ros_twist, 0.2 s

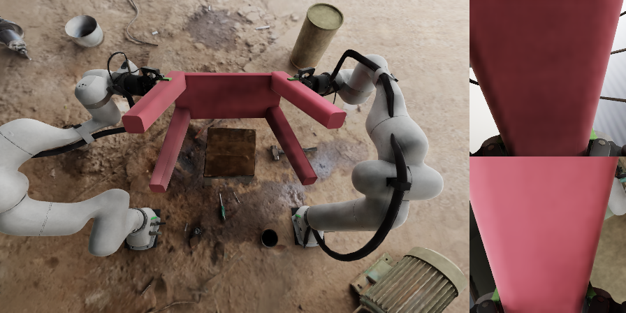R 485 -241 556, -27 95 13, -56 -5 -83, 68. L 462 212 570, -21 -97 12, 58 -2 81, 67. Camera -1 4 1175, 31 -4 -95, -1 -100 4

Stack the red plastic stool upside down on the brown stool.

right_twist: {linear: {x: -0.073, y: 0.004, z: -0.032}, angular: {x: -0.03, y: 0.73, z: -0.01}}
right_gripper: {position: 0.027}
left_twist: {linear: {x: -0.069, y: 0.002, z: -0.036}, angular: {x: -0.05, y: 0.72, z: 0.01}}
left_gripper: {position: 0.026}
